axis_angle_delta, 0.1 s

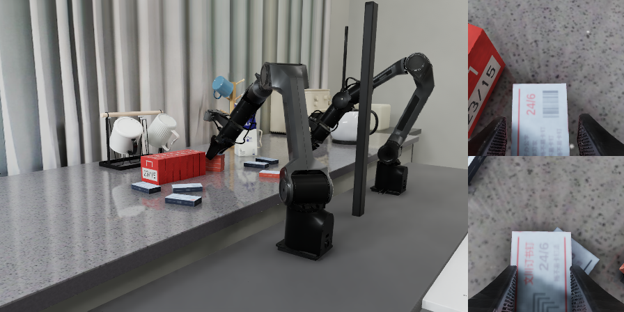R 287 -247 28, 56 18 -81, 30 -95 0, 32. L 438 69 54, 56 22 -80, 33 -94 -3, 51. Camera -344 999 261, 59 -79 -17, -80 -60 1

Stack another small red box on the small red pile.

right position: 0.0 -0.1 0.4; rotation: 0.28 -0.65 -0.70 0.2; gripper: 2.5
left position: -0.1 0.0 0.1; rotation: -0.90 0.13 0.42 0.3; gripper: 5.2
